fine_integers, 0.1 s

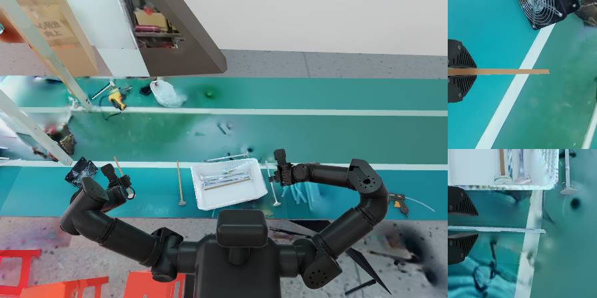R 429 -227 127, 29 7 -95, 18 -98 -2, 27. L 408 581 148, 48 32 -82, 54 -84 0, 9. Camera -83 43 1318, 51 1 -86, 1 -100 0
42933,-22689,12691,-30488,-2729,-4614,2662,40790,58050,14760,-27216,-8030,-8643,927

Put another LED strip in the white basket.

41491,-23829,12589,-30968,-2135,-4030,2826,40785,58038,14738,-27217,-8034,-8635,0
